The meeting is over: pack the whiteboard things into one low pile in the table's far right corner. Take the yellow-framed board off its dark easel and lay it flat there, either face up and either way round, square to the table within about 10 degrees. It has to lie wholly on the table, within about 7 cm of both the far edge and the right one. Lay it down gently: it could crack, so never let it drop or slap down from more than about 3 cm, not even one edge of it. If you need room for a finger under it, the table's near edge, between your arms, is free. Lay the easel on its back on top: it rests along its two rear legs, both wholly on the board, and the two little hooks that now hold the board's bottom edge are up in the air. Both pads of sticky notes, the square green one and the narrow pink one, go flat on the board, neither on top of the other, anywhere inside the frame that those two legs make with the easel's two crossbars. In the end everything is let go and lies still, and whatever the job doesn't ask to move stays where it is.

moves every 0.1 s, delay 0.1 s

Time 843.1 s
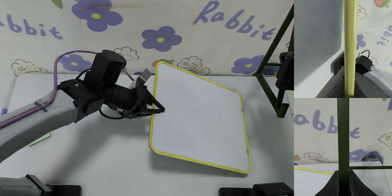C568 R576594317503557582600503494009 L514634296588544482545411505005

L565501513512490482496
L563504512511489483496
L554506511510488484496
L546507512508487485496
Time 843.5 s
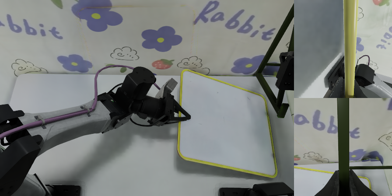C568 R576594317503557582600503494009 L533642292592536483537407501005

L530507515507487487496
L517508517506487490496
L508508519505488492496
L504509518504488493496
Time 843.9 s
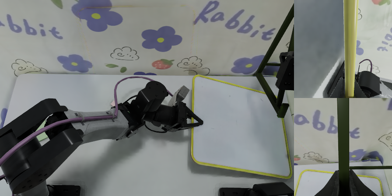C568 R576594317503557582600503494009 L540648292594530485531405499005

L502512517503489494496
L500514515503489495496
L498517515502489495496
L496519514501489494496
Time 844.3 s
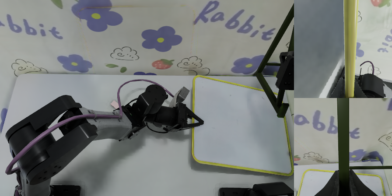C568 R576594317503556582600503494009 L541652292595527486527404497005

L495522513501489498514
L494524512500489503511
L494525512501490510527
L496523513503490514518
